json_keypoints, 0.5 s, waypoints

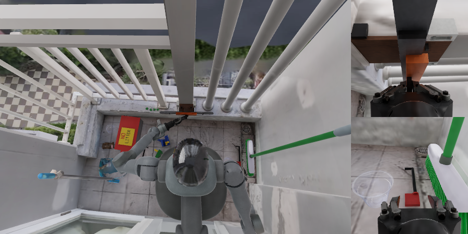R 44 -414 63, 84 -7 -54, -4 -100 7, 60. L 422 33 291, 48 -88 1, 0 1 100, 10. Camera -11 6 1834, 26 7 -96, 4 -100 -7
{"right": {"points": [-57.0, -405.4, 127.4, 45.5, -373.5, 60.3, 42.4, -453.7, 65.7]}, "left": {"points": [364.1, 138.4, 290.7, 421.7, 33.3, 306.4, 421.8, 33.1, 276.3]}}

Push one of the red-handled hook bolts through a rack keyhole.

{"right": {"points": [-70.7, -409.0, 106.3, 31.7, -375.8, 40.0, 30.0, -455.0, 45.2]}, "left": {"points": [364.1, 138.4, 290.8, 421.8, 33.2, 301.4, 421.8, 33.1, 281.4]}}
